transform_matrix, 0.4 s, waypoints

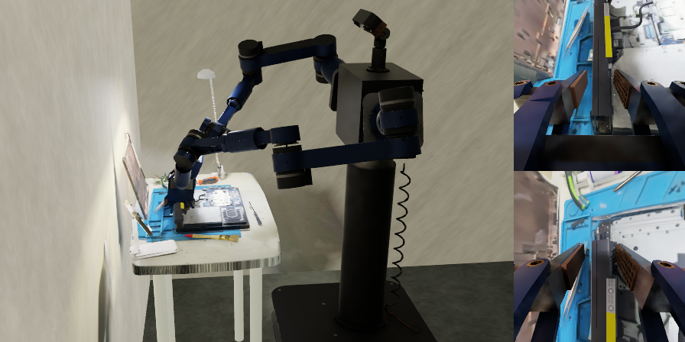R 588 -267 43, 31 -43 -85, -94 -2 -34, 40. L 584 -58 52, 10 -64 -76, -99 -2 -11, 36. Camera 516 1773 853, -10 -93 -34, -99 11 0
right matrix: -0.129 -0.942 0.311 0.588 -0.902 -0.020 -0.432 -0.267 0.412 -0.336 -0.847 0.043; gripper: 0.040
left matrix: -0.057 -0.994 0.096 0.584 -0.766 -0.019 -0.643 -0.058 0.640 -0.110 -0.760 0.052; gripper: 0.036

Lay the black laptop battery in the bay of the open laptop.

right matrix: -0.127 -0.942 0.311 0.584 -0.902 -0.021 -0.430 -0.266 0.412 -0.335 -0.847 0.053; gripper: 0.057
left matrix: -0.054 -0.994 0.093 0.581 -0.766 -0.018 -0.643 -0.056 0.641 -0.106 -0.760 0.066; gripper: 0.057
